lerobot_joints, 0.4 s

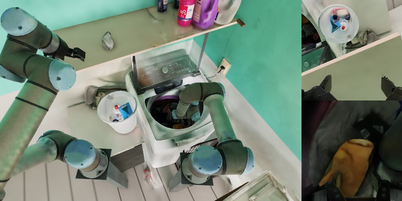R joints -86 -188 -75 -21 103 65, 507 -314 -906, -25 22 -94, 87 49 -12, 60. L joints 71 -127 113 -103 -82 -15, 369 331 65, 47 0 -88, 1 100 0, 88. Camera -175 -47 603, 53 3 -85, 5 -100 -1
{"right_j1.pos": -85.8, "right_j2.pos": -188.2, "right_j3.pos": -74.7, "right_j4.pos": -21.4, "right_j5.pos": 103.3, "right_j6.pos": 64.7, "right_grip.pos": 69, "left_j1.pos": 71.4, "left_j2.pos": -127.1, "left_j3.pos": 112.8, "left_j4.pos": -103.1, "left_j5.pos": -82.0, "left_j6.pos": -15.2, "left_grip.pos": 100}

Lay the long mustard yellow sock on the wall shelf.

{"right_j1.pos": -85.7, "right_j2.pos": -188.5, "right_j3.pos": -74.3, "right_j4.pos": -21.6, "right_j5.pos": 103.4, "right_j6.pos": 65.0, "right_grip.pos": 68, "left_j1.pos": 71.4, "left_j2.pos": -127.1, "left_j3.pos": 112.8, "left_j4.pos": -103.1, "left_j5.pos": -82.0, "left_j6.pos": -15.2, "left_grip.pos": 100}
